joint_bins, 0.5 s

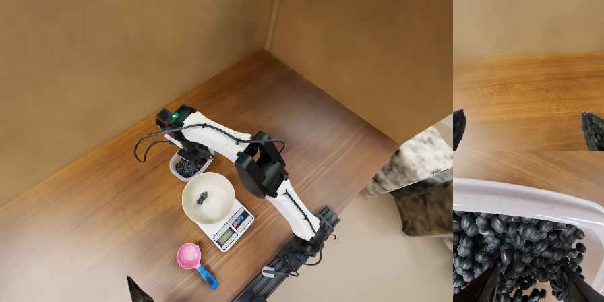R joints 14 138 122 -76 6 -5, 454 -155 58, 0 -11 -99, 32 -94 10, 45. L joints 2 2 0 -6 6 3, 244 240 167, 99 -7 -11, -8 -100 -5, 96. Camera 144 -32 766, 33 -28 -90, -64 -77 0

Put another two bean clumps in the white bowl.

128 127 127 129 128 128 121 128 128 128 128 128 128 255
